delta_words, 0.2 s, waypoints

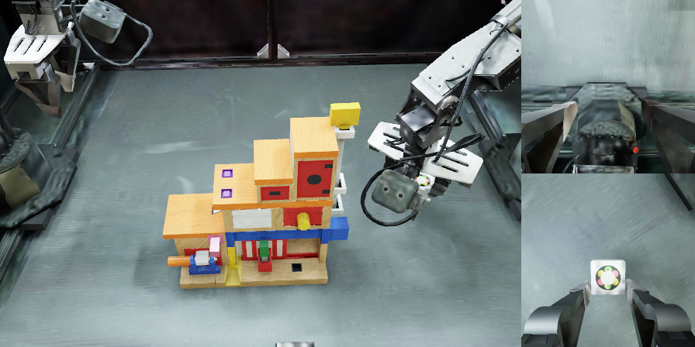R 234 522 504, 15 97 21, 80 0 -60, 37. L -305 377 559, 0 100 0, 0 0 -100, 59. Camera 586, -2 70 72, 100 3 0

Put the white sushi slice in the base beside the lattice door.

R left 5 up 5 near 46 ccw 4 close 37 L right 0 tipaway 0 open 1
